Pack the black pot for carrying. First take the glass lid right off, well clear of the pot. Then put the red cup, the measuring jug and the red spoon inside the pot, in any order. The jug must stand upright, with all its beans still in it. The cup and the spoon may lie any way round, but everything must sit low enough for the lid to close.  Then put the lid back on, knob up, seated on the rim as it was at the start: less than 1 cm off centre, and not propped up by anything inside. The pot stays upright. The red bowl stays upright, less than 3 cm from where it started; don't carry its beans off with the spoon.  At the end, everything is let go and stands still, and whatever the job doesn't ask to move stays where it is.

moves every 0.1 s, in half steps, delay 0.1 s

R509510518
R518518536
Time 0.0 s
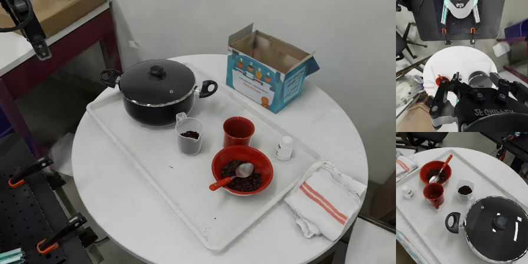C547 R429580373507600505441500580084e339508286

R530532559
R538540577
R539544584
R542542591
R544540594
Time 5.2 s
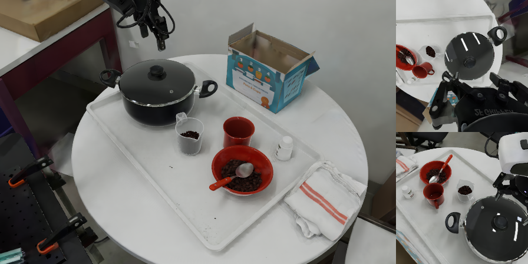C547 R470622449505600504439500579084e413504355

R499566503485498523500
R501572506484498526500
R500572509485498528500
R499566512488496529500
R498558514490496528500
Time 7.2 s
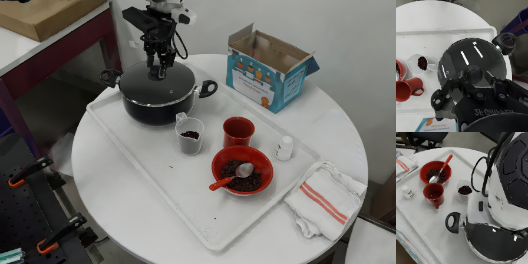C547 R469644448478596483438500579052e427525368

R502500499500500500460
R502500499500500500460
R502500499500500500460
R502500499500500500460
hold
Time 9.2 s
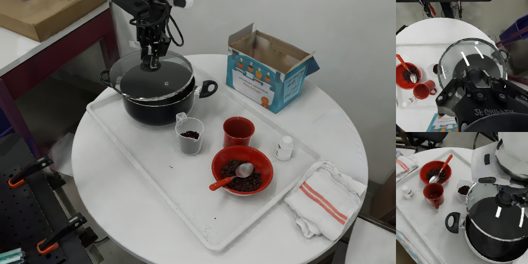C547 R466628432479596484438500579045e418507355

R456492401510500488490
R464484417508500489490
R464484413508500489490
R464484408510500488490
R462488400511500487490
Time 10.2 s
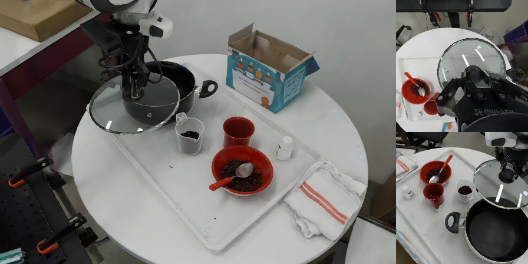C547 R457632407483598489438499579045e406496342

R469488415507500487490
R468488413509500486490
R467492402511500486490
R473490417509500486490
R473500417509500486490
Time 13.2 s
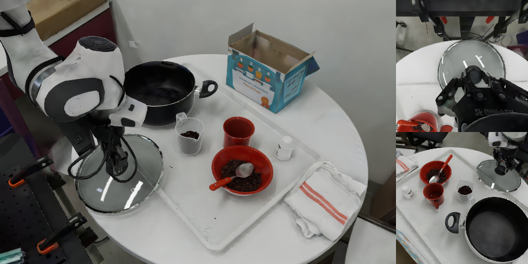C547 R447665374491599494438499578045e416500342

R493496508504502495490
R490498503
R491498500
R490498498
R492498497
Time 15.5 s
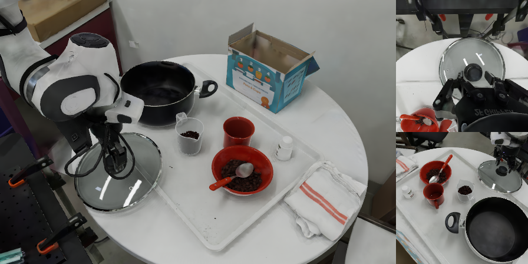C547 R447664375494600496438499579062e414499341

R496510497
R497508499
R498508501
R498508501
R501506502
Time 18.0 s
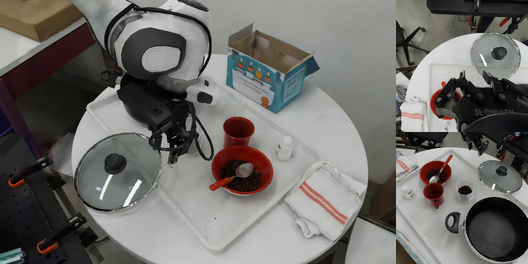C547 R484644364481596481433501574053e419500335

R603514476492490511500
R585512481493490508500
R587514480494490510495
R585514481494490510495
R585512481494490510495
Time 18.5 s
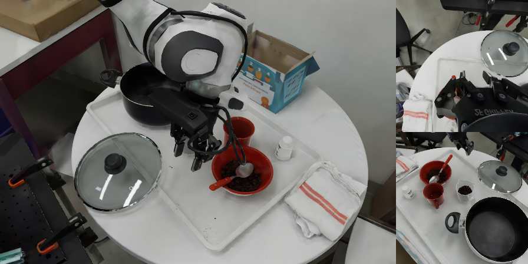C547 R497646360476594476431501572048e428507337

R581510483493490508500
R563510488497492506500
R555508489497492506500
R547506491498492505500
R545504490498492505500
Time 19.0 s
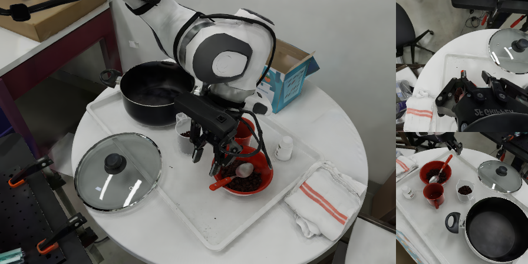C547 R507647358474593473429501571047e435513339

R542504490498494505500
R537504490498494505500
R537504490497494504500
R536504491499492503500
R534504492499492503500
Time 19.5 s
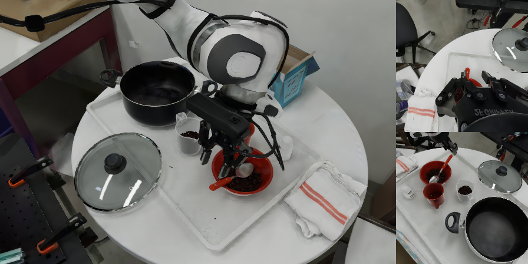C547 R511648357473592471428501570047e438517340

R528502492499494503500
R523500493499494503500
R517500494501494502500
R515500494501494502500
R513498495
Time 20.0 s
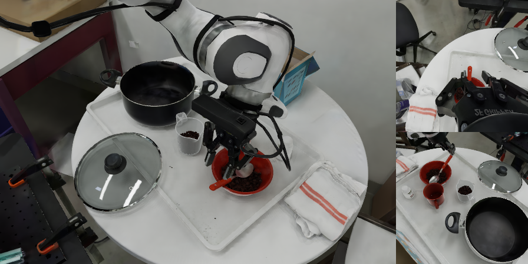C547 R513648357472591470428501569047e440518340

R513498495
R511500494
R509500495
R505502497
hold
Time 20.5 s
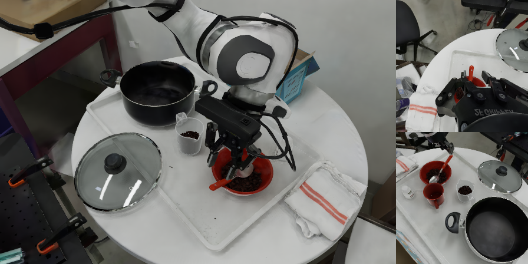C547 R515648356472591470426500568047e440519340

hold
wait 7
R495516498
R491532496
R488550495
R487564493500502500500
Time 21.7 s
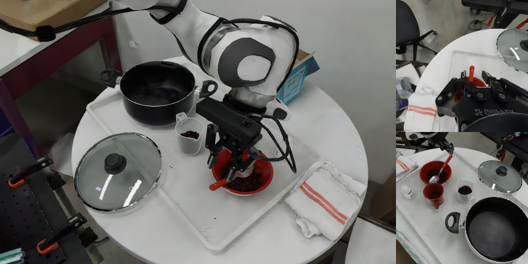C547 R515650355472591469426500568047e441520340

R489566492
R494564492
R496552493502504495500
R498542492502504495500
R499530494501504493500
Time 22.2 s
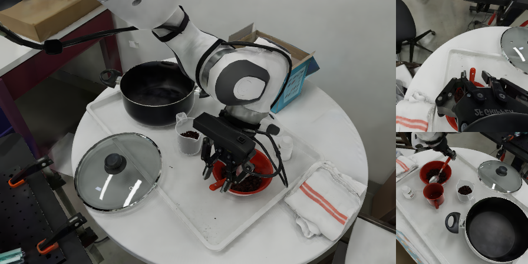C547 R512660354470590469426498567047e444525341

R500524496501504493500
R501516497501504493500
R501512497501504493500
R501510497501506493460
R501508497501506493460
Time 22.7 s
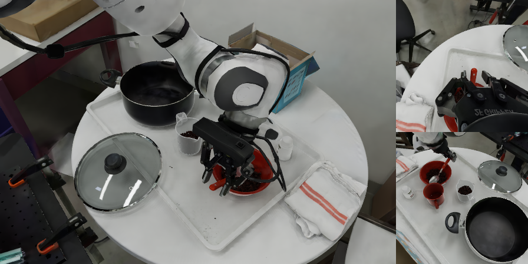C547 R512662354470590469426498567046e445526342

R501508497502504495460
R499508498502504495466
R498508496502504495475
R496504497501504497483
R496502497501502497483
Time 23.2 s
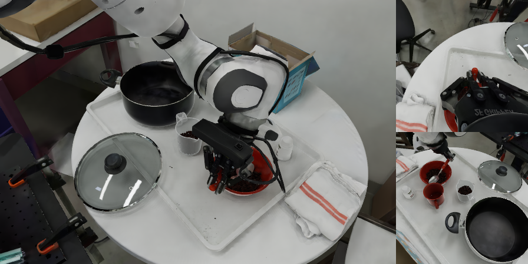C547 R513663354471591470427500568017e445526341

R496500497501500497483
R497500499
hold
hold
hold
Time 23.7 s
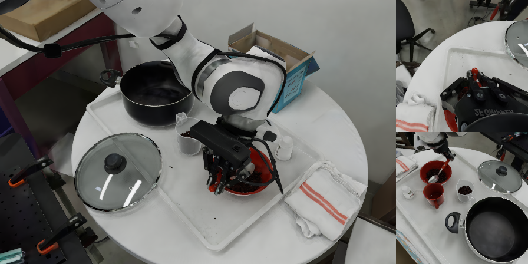C547 R512663354472591470427500569017e444525341

R497478499
R497456499
R497416499
R496382500
R490350507
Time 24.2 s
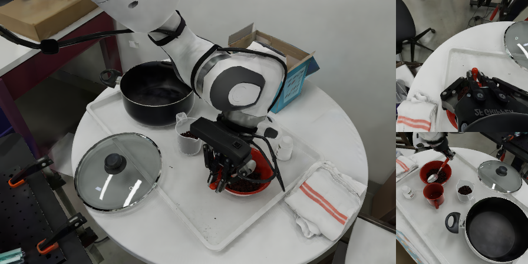C547 R513657354474592471427501569017e441521340

R482334518502496504490
R466362542505488504490
R451396566509482504490
R438430580509478504490
R432462587511476503490
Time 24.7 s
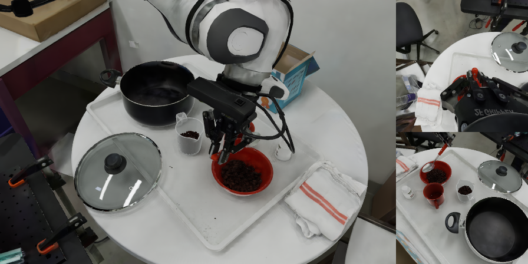C547 R512636358477593471425502566017e433511339

R433482589511474503490
R439494590513472503490
R456496568512478501490
R459496569512478501490
R461496572513478500490
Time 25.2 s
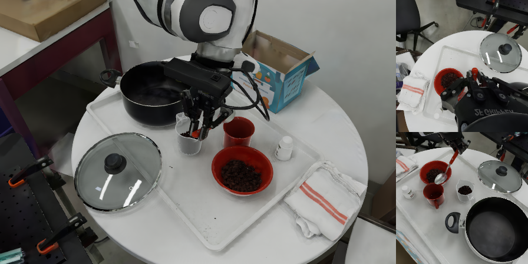C547 R501636374481594472417500555017e427507341

R455496582513476500490
R463494568512480501490
R460494570512480501490
R460494575513478500490
R455496584513476500490
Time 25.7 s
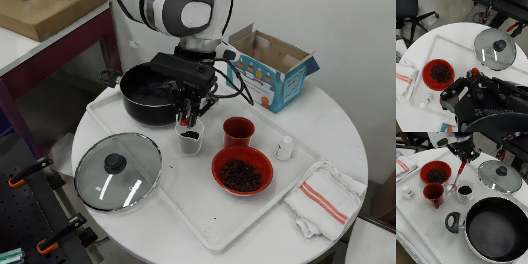C547 R494637386486596475411499545017e424506343

R463494568511480499490
R461494572511478499490
R460494575511478499490
R457496583511474499490
R467492567509478500490
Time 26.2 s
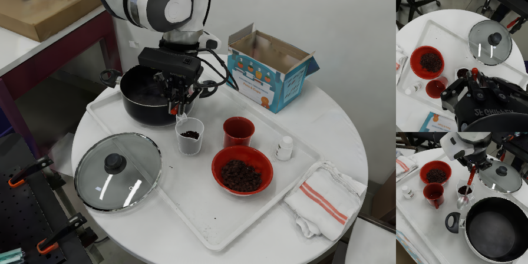C547 R486639400490597479406498535017e422505346

R466494569509478500490
R465496572510476497490
R462500583512474496490
R469498566508478498490
R468500568508478498490
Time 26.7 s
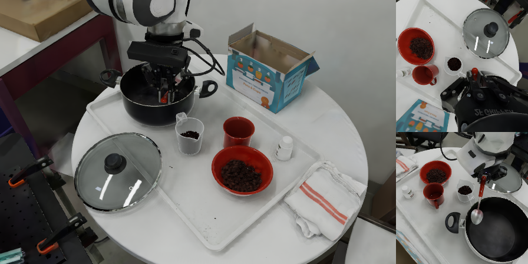C547 R478640412495599484403498524017e420505349

R472502568508478498490
R473504570508478498490
R474506567506478499490
R484506551504482500490
R490506546504484500490
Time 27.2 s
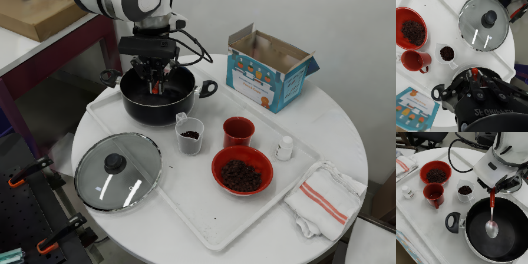C547 R472641422498599488401500514017e418505351

R494504541504486500490
R496504540504488500490
R495502539504488500490
R495502539503488501490
R496502536503488501490
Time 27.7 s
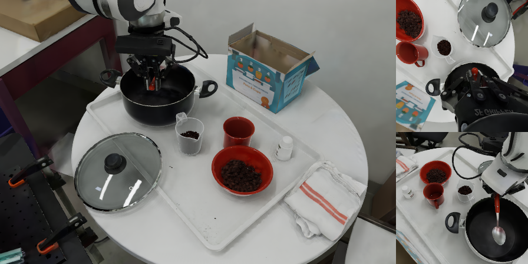C547 R470642426499599490401500510017e418506353

R496502536503490501490
R499502537503490501490
R501502533503490501490
R505502527503492501490
R507500523501492502490
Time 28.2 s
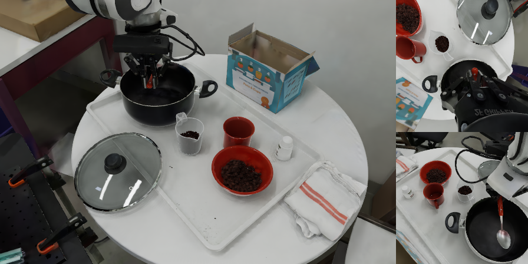C547 R468642428500600490400501508017e418506353

R509500522501494502490
R508500520501494502490
R508500520501494502490
R508500520
R504500516
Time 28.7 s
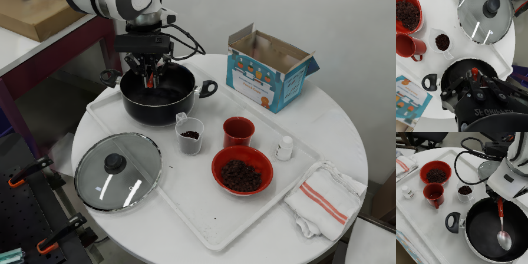C547 R468642430500600491400501506017e418506354

R503500510
hold
R496498497
R495496496
R495496496
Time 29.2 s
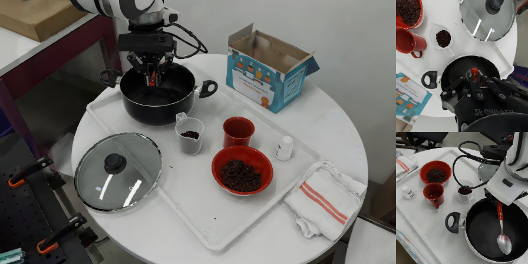C547 R469643432500600492400500504017e419508355

R495496496
R496496497
R496496497
R497496499
R499496498
R499496498
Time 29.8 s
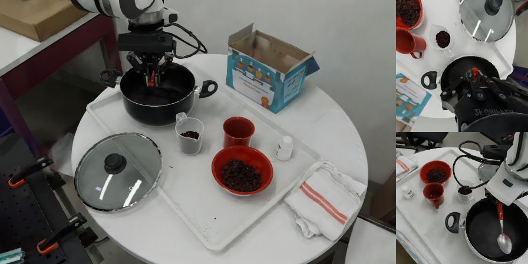C547 R469642432499600491400500505017e420508355

R499518498
R501540497
R502568499
R504596500
R509590504
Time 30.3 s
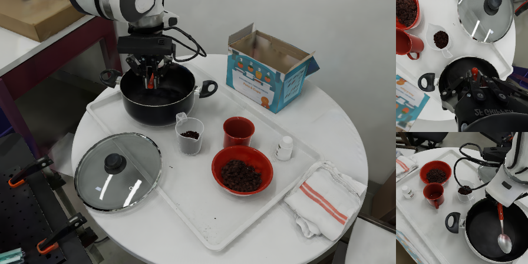C547 R468646431498599490400498505017e421509356

R515596508
R519598510502500495490
R521596514503502494490
R521596514503502492490
R520586512503502492490
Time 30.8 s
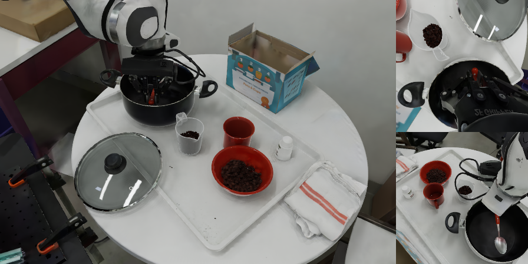C547 R468662430496599490400497504017e426517361

R518578513503502492490
R518564513503502492490
R517556511503502492490
R517544511503502494490
R516536510503502494490
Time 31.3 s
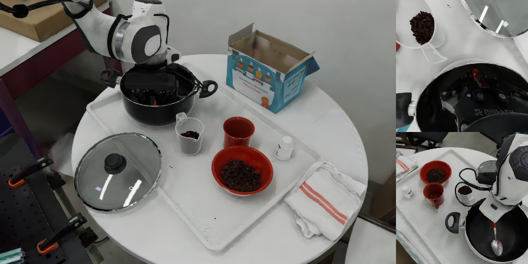C547 R468672431496599490400497504017e429523365

R515528508503502492490
R515522508503502492490
R513518507503502492514
R513516507503502494512
R513516507503502494512
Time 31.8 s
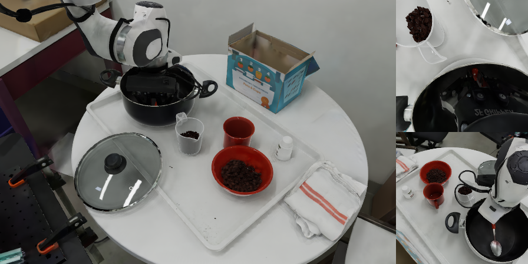C547 R468673431497599490400497504021e430525366

R512516505503502494505
R509516504
R505514502
R501508502
hold
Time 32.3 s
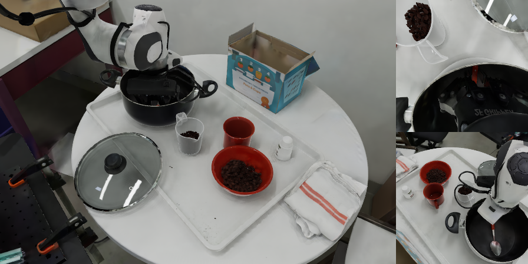C547 R470676432499600491400499505029e431526367

hold
R501496502
R502496499
R501474497
R498452496
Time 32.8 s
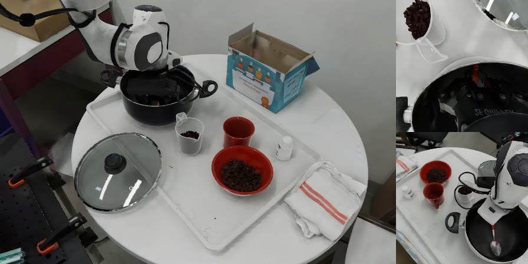C547 R470676432499600492400500505029e430525366

R495412494
R491374491
R483342484
R475322477497500506500
R471364470497498506500
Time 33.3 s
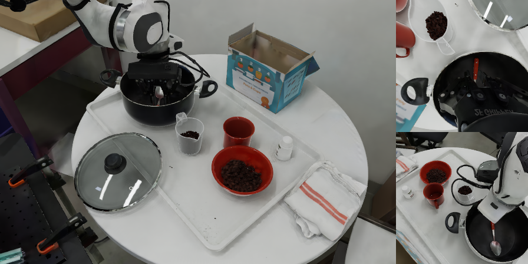C547 R473661435502600493400503506029e427519363

R484374452497496508500
R497384438498496510500
R520422425500496513500
R537456418503496514500
R545488416505494513500
